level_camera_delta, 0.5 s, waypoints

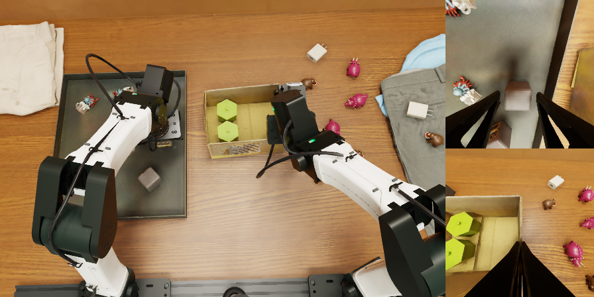R 137 809 372, -4 75 66, 100 -1 7, 4. L -156 852 352, -3 98 22, 99 0 12, 59. Camera 898, -1 94 34, 100 1 0

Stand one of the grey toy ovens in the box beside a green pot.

R500500500500500500496 L500510496496499501499
